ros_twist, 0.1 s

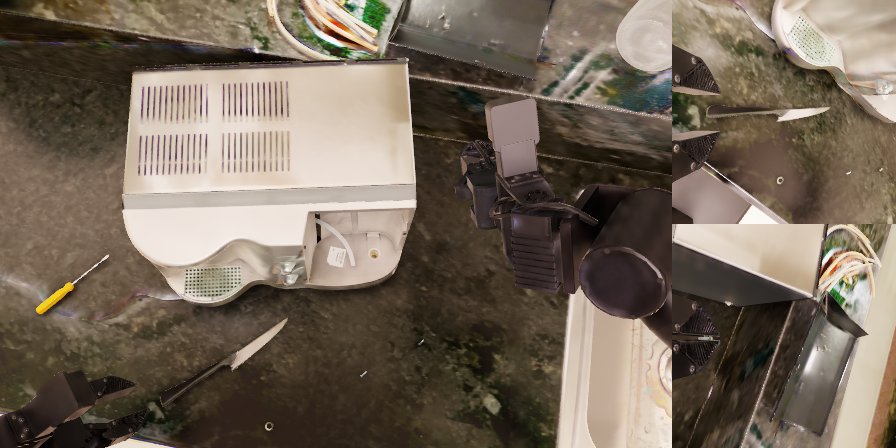R 563 -105 268, 65 19 -74, 36 -93 7, 3. L 182 293 113, 36 -41 -83, -74 -67 1, 34. Camera 172 7 1138, 29 5 -96, 18 -98 0

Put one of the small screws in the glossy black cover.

right_twist: {linear: {x: 0.229, y: 0.029, z: 0.059}, angular: {x: 0.17, y: -0.27, z: -0.28}}
right_gripper: {position: 0.000}
left_twist: {linear: {x: 0.000, y: 0.000, z: 0.000}, angular: {x: 0.00, y: 0.00, z: 0.00}}
left_gripper: {position: 0.034}
